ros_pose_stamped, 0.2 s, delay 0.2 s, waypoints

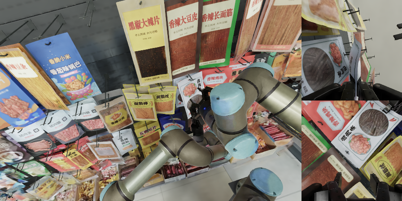R 322 -138 1315, 96 -5 -29, -17 70 -69, 55. L 442 -201 1062, 35 -7 93, -92 -21 33, 4. Camera -123 92 1800, 71 -5 -70, -24 -96 -17
right_pose: {position: {x: 0.3217, y: -0.1378, z: 1.3151}, orientation: {x: -0.295, y: 0.746, z: -0.251, w: 0.542}}
right_gripper: {position: 0.0547}
left_pose: {position: {x: 0.4417, y: -0.2008, z: 1.0618}, orientation: {x: 0.159, y: 0.087, z: 0.762, w: 0.622}}
left_gripper: {position: 0.0044}

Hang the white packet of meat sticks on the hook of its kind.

right_pose: {position: {x: 0.3224, y: -0.1385, z: 1.3153}, orientation: {x: -0.293, y: 0.745, z: -0.252, w: 0.544}}
right_gripper: {position: 0.0542}
left_pose: {position: {x: 0.4461, y: -0.2016, z: 1.0595}, orientation: {x: 0.156, y: 0.090, z: 0.764, w: 0.620}}
left_gripper: {position: 0.0000}
